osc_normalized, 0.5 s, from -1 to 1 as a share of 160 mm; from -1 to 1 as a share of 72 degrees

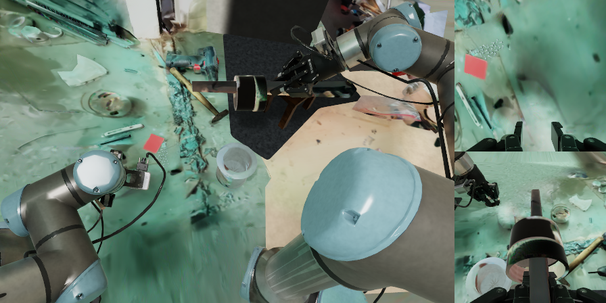R 509 -211 280, 0 71 -71, 100 0 0, 23. L 330 205 96, 33 16 -93, -94 14 -31, 38. Camera 11 5 866, 46 -12 -88, -5 -99 11

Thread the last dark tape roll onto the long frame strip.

[0.000, 0.000, 0.000, 0.000, 0.000, 0.000, 0.99, -0.409, 0.655, -0.259, 0.303, 0.173, 0.265, 0.14]
